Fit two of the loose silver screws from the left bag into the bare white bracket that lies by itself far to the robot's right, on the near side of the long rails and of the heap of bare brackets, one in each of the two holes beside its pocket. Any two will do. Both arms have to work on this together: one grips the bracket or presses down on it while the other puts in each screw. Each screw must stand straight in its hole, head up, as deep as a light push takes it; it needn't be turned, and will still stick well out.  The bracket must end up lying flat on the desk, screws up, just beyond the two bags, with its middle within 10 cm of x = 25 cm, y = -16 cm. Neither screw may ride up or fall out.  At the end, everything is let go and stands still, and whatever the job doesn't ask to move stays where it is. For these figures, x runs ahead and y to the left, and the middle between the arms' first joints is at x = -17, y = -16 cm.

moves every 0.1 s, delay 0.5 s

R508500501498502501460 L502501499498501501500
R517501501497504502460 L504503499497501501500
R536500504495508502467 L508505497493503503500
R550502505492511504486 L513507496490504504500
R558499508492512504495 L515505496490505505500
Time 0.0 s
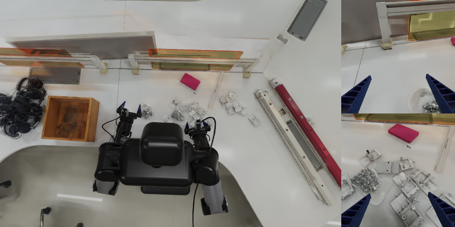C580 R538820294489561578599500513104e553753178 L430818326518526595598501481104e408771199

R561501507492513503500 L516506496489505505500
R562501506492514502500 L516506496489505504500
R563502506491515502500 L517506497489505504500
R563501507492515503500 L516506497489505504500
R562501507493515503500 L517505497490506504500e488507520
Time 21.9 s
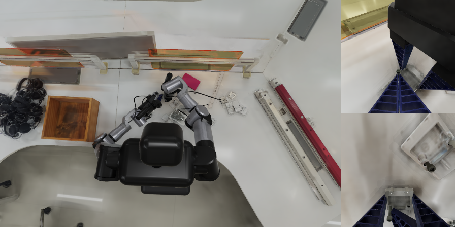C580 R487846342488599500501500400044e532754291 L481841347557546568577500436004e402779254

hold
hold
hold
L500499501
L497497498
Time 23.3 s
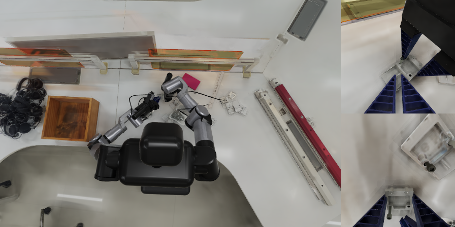C580 R487846342488599500501500400044e532754291 L475841340555555563582481446012e395775252

L483491486472478493500
L482494485472477495500
L482495485473475495500e503503499
L482495486473475496500e504504499
L483498484473474498500
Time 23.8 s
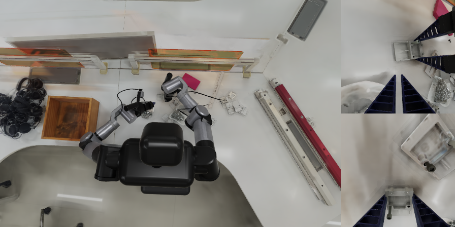C580 R487846342488599500501500400044e532754291 L466839330551574543583444498012e386769255

L482500487474473500500
L484501486475474501500
L483502486477474503500
L487501489481478504500
L490500492485482504500
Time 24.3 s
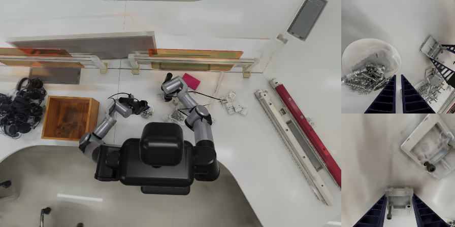C580 R487846342488599500501500400044e532754291 L456837320543588520563455563012e386769255

L494499496491488503500
L496499498495493501500
L499499501498496500500
L501498502
L501498502
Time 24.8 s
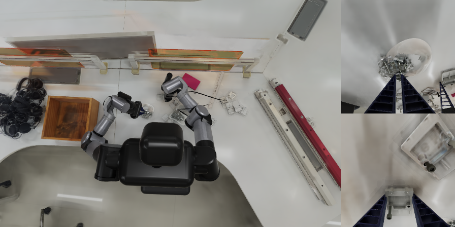C580 R487846342488599500501500400044e532754291 L447839311534594498526493596012e388770257

L501498502
L501498502
L501498502
L501499502
hold
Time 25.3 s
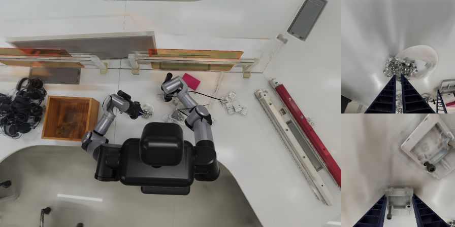C580 R487846342488599500501500400044e532754291 L445839310532595493517501599012e389770258

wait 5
L500502500
L500504500
L500507500
L501509499
L501509498
L500508498
L500506498
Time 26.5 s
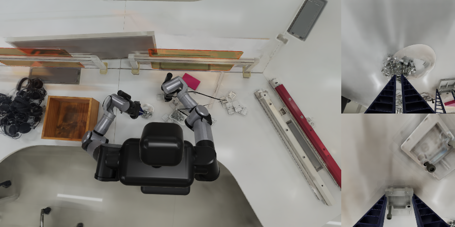C580 R487846342488599500501500400044e532754291 L446839311532595494516500599012e389770258

L500504498
L500502498
L500501498
L500501498500500500489
L500501498500500500489
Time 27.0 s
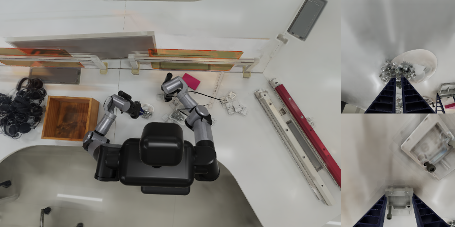C580 R487846342488599500501500400044e532754291 L446843311532595495516500599012e390771258

hold
hold
hold
hold
hold
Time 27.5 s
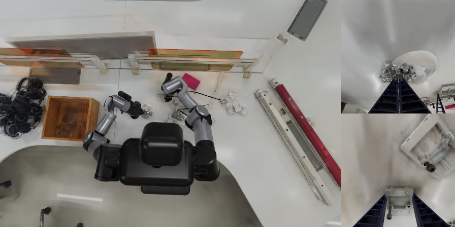C580 R487846342488599500501500400044e532754291 L446843311532594495516500599004e390771258

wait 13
L500496500
L500492500
L502481503503503499498
L504472506506507498498
L510479510516518495498
L516489514525528493498
L517495512527529495498
L517496511528528497498
L518496511529528499498
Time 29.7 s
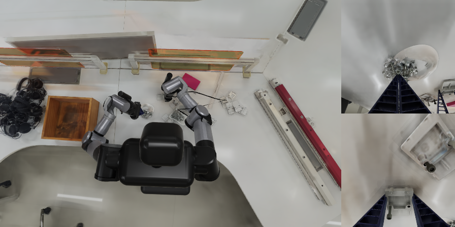C580 R487846342488599500501500400044e532754291 L446839310532595495519499598003e389770257

L517496511529527500498
L518497511530526503498
L517498511531525505498
L520498510531524506498
L518499511531523508498
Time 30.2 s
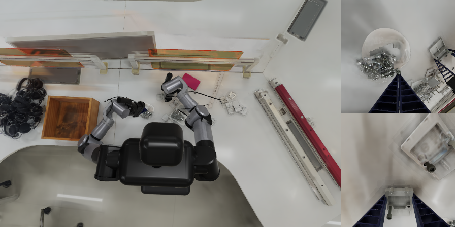C580 R487846342488599500501500400044e532754291 L454835316543588519561456566003e384769252

L521500511531522509498
L521502512532521510498e511510491
L521503511531519511498e516513488
L519504512531516512498
L516504510526512511498
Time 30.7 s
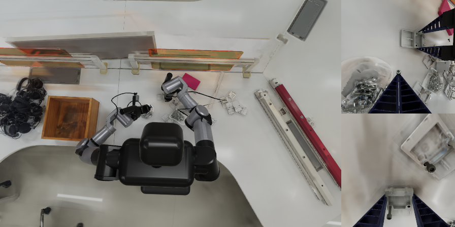C580 R487846342488599500501500400044e532754291 L462834322550574544583444498003e383769245

L513504508520508510498
L509501507514505507498
L505500505508503503498
L501499505504501501498
L500498504
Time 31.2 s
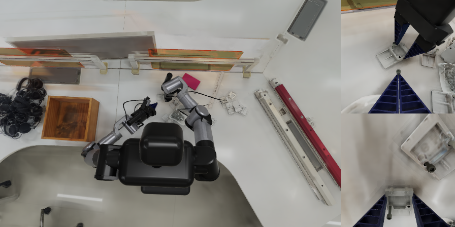C580 R487846342488599500501500400044e532754291 L472836328556553563581482444004e389774240

L500497504
L499497504
L499497504
L500497504
L500498503
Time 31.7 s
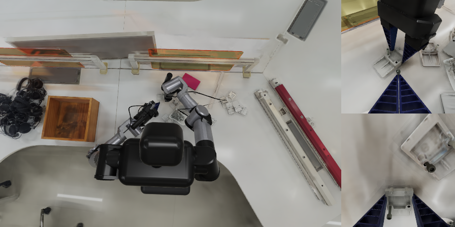C580 R487846342488599500501500400044e532754291 L476837330557547568577499436004e395777237

L500498502
hold
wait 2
L503500503
L505501506
L508503511
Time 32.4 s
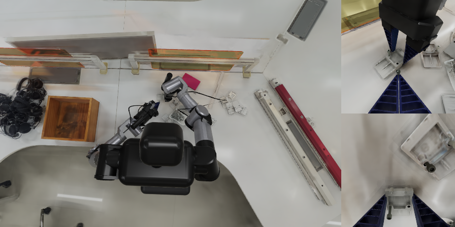C580 R487846342488599500501500400044e532754291 L476837331557546568577500436004e395778238

L511505513
L511504512
L509505510
L507504507
L505503503
L502503500
L501502499
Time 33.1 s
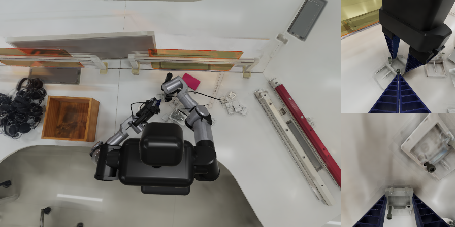C580 R487846342488599500501500400044e532754291 L479837336557546569577500436004e398779242

L502501499
L501501499
L501502498
L500502499
hold
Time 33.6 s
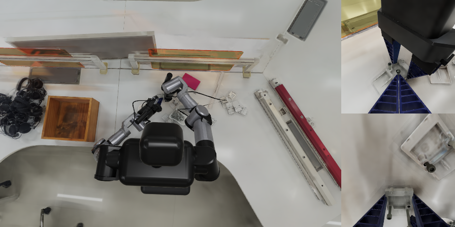C580 R487846342488599500501500400044e532754291 L481838339556546569577500436004e401780245

hold
hold
hold
L499502498
L498503497
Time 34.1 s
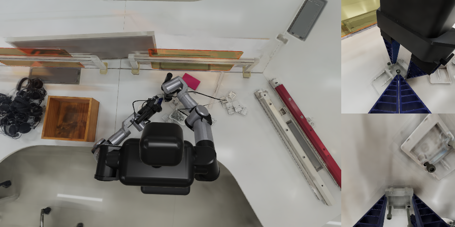C580 R487846342488599500501500400044e532754291 L482838339557546568577500436004e401780245

L498506497
L499507499
L500506499
L500505499
L499504499
L499503499
L499502499
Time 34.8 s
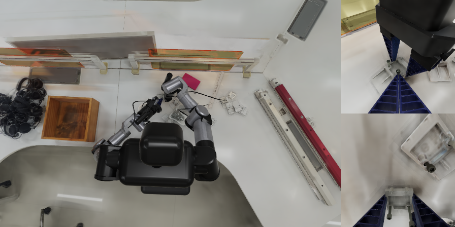C580 R487846342488599500501500400044e532754291 L481840338557546568577500436004e401780245

L499502499
L499502499
L499502499
L499502499
L499502499
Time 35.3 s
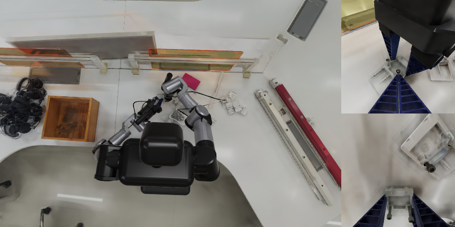C580 R487846342488599500501500400044e532754291 L481841338557546569577500436004e402780245

hold
hold
hold
hold
hold
L500503500
L500504500
L500502500500500500514
L500501500500500501508
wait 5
L499499500
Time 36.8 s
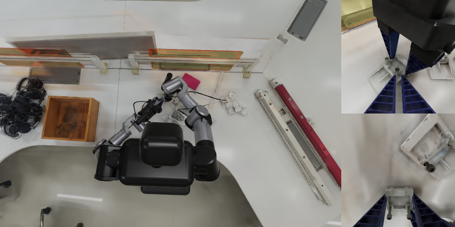C580 R487846342488599500501500400044e532754291 L482842338557546568577500436012e402780245

L496497497
L494495494
L489489487
L485483482
R501500500500501500517e504496503 L486484483
R501500500500501500517e505495504 L489485486
R501498501501499499514 L493488491
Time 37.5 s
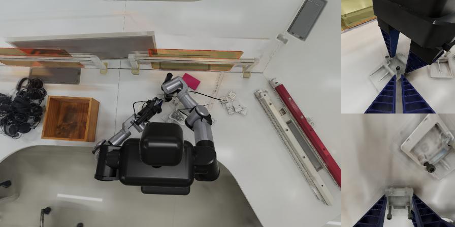C580 R487846342488599500501500400044e532754291 L480842337556547568577500436012e401780243

R500500500500500500500 L500500500500500500500
R500500500 L500500500
L500497499
L501496499
L502497501
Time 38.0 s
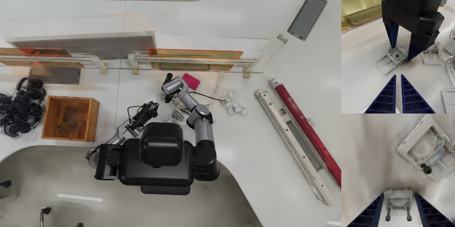C580 R488846342488599499499499400058e534754291 L474837329556547568577500436012e394777236

L502497501
R500496500 L501497501
R500493500 L501497501
R498483501 L502497501
R497475502 L501498500
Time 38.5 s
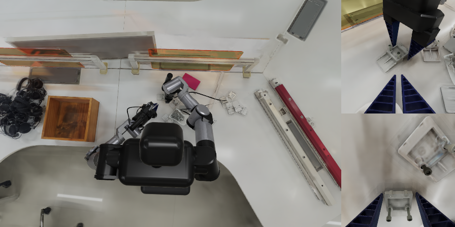C580 R488846342488599499499499400060e534754291 L473837328555548568577501437012e393776235

R497472503
R497472502
R496478503
R495483504
R495490502
R495493503
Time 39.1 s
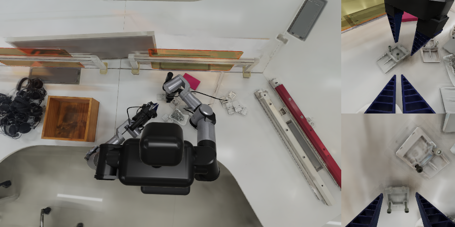C580 R491840341490599498498498400060e538753292 L473837328556547568577500436012e393776235

R495495502
R495496502
R495496502
R495496502
R496496502
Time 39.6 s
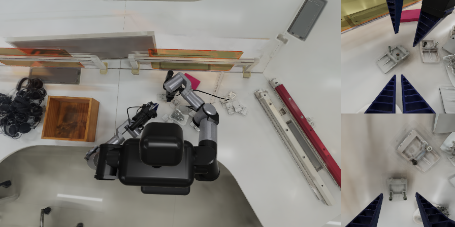C580 R491834341489599499499499400060e542752292 L473836328556547568577500436012e393776235

R497498501
R498499500
hold
hold
hold
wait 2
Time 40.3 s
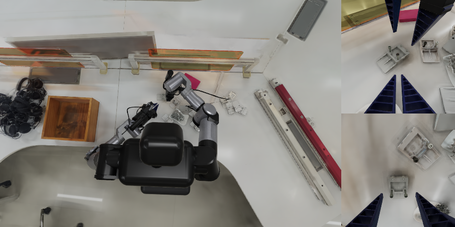C580 R490833342488599499499499400060e542751293 L473837328556547568577500436012e393776235

hold
hold
hold
hold
hold
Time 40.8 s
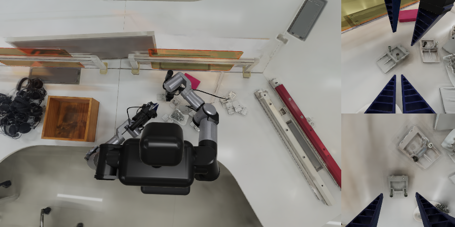C580 R490832342488599499499499400060e542751293 L473837328556547568577500436012e393776235

hold
hold
hold
hold
hold
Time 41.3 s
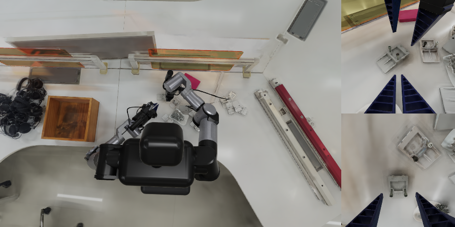C580 R490832342488599499499499400060e542751293 L473837328556547568577500436012e393776235

done
